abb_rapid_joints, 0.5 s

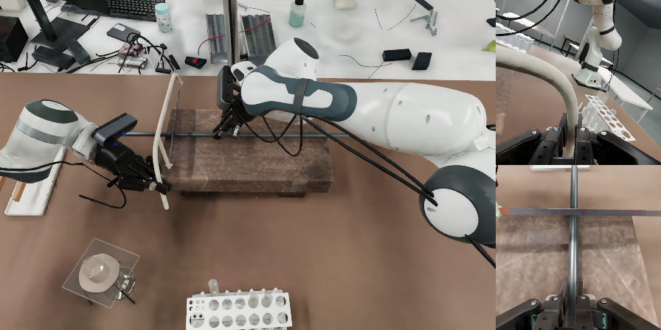R joints 26 49 15 -74 27 139 -76, 616 39 149, -1 57 -82, 100 2 0, 14. L joints 9 30 -26 -119 -65 100 118, 410 152 202, -47 -87 -16, -83 36 43, 12. Camera -11 -29 932, 55 -2 -83, 1 -100 2
T_ROB_R: MoveAbsJ [26.4,48.6,15.4,-73.6,27.0,138.9,-75.6], vmax, fine, tool0;
T_ROB_R: g_MoveTo 14.2;
T_ROB_L: MoveAbsJ [8.6,30.1,-25.6,-118.8,-65.0,100.0,118.2], vmax, fine, tool0;
T_ROB_L: g_MoveTo 11.7;

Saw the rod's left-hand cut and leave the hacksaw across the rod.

T_ROB_R: MoveAbsJ [26.4,48.6,15.4,-73.6,27.1,139.0,-75.6], vmax, fine, tool0;
T_ROB_R: g_MoveTo 0.0;
T_ROB_L: MoveAbsJ [8.0,32.6,-24.8,-114.8,-63.7,99.5,116.4], vmax, fine, tool0;
T_ROB_L: g_MoveTo 0.0;
